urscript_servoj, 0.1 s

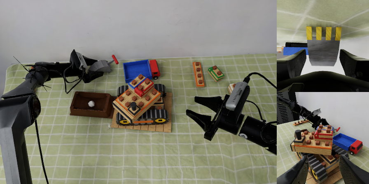R joints -6 84 -23 -70 -65 36, 292 -134 191, 55 81 -20, 83 -56 0, 46. L joints 13 150 -113 -76 64 115, 570 216 39, 41 -80 -45, 89 46 0, 67. Camera 13 -3 711, 54 5 -84, 1 -100 -5
servoj([-0.1122, 1.4709, -0.4083, -1.2280, -1.1417, 0.6296]) # right
rq_move(138) # right
servoj([0.2245, 2.6153, -1.9747, -1.3282, 1.1212, 1.9990]) # left
rq_move(85) # left

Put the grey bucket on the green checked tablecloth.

rq_move(139) # right
servoj([0.2061, 2.6273, -1.9905, -1.3351, 1.0935, 1.9846]) # left
rq_move(83) # left
